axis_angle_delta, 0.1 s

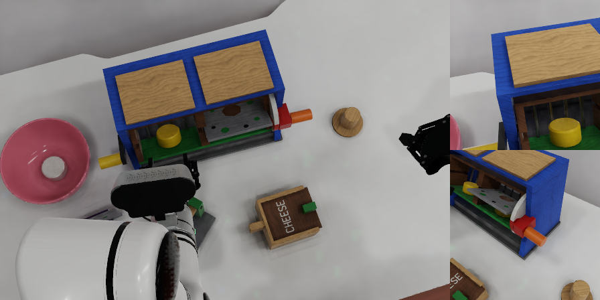R 340 -268 173, 51 43 -74, 65 -76 0, 0. L 426 80 115, 72 -10 -68, -16 -99 -2, 50. Camera 179 64 947, 28 -9 -96, -30 -95 0

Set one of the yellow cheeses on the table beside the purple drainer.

left position: 1.1 -0.9 -0.9; rotation: -0.19 -0.09 0.98 5.7; gripper: 5.0
